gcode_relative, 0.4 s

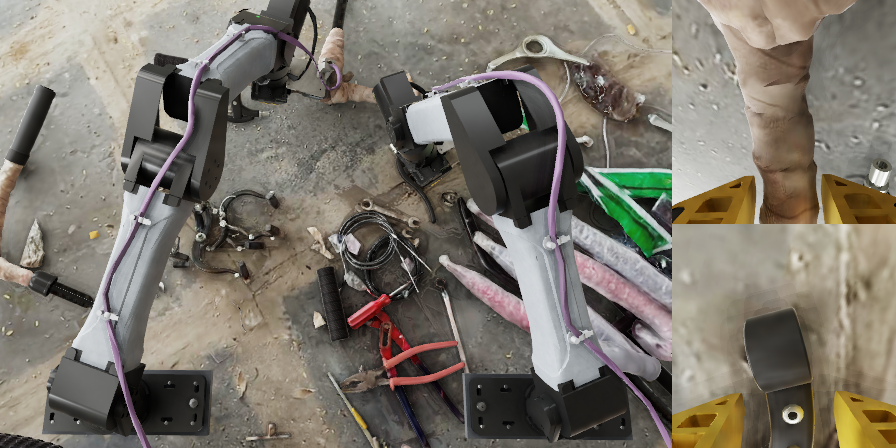R 413 -161 17, 18 -29 -94, -86 -52 0, 42. L 547 123 54, 28 11 -95, -96 10 -27, 29. Camera 54 5 921, 25 0 -97, 1 -100 0

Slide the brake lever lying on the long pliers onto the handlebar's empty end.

T1 G91 G1 X-0.4 Y-0.3 Z-0.3 A-0.1 B0.1 C0.0 S0.0
T2 G91 G1 X0.0 Y0.0 Z0.0 A0.0 B0.0 C0.0 S0.0
